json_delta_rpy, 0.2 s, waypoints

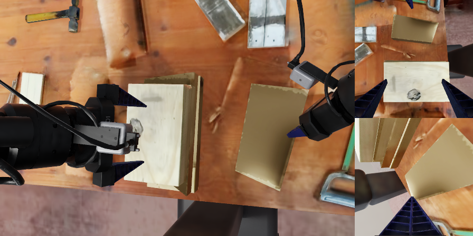R 294 -256 151, -34 63 -69, 46 -53 -71, 0. L 293 15 312, -2 -47 -88, -100 4 0, 103. Camera 322 -210 804, 0 30 -95, 1 -95 -30

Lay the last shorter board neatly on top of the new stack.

{"right": {"position": {"x": -25.4, "y": -58.3, "z": -72.0}, "rotation": {"roll": -4.4, "pitch": 5.0, "yaw": -9.2}}, "left": {"position": {"x": 0.4, "y": -0.4, "z": 0.5}, "rotation": {"roll": 0.0, "pitch": -0.1, "yaw": 0.1}}}
